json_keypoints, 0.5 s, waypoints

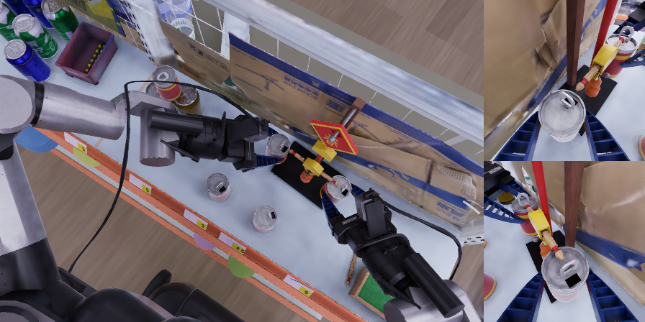R 447 -92 82, 51 70 -50, 80 -59 0, 52. L 466 74 85, 49 -72 -49, -82 -57 0, 51. Camera 201 4 843, 25 15 -96, 52 -85 0
{"right": {"points": [384.9, -176.0, 141.7, 417.8, -71.0, 81.9, 475.5, -113.6, 81.8]}, "left": {"points": [406.6, 160.1, 143.8, 436.3, 53.6, 84.9, 495.3, 94.0, 84.9]}}

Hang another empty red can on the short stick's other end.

{"right": {"points": [385.0, -176.0, 141.8, 422.2, -74.3, 81.9, 471.1, -110.4, 81.7]}, "left": {"points": [406.2, 155.9, 142.4, 439.5, 52.5, 83.0, 490.1, 86.9, 82.9]}}
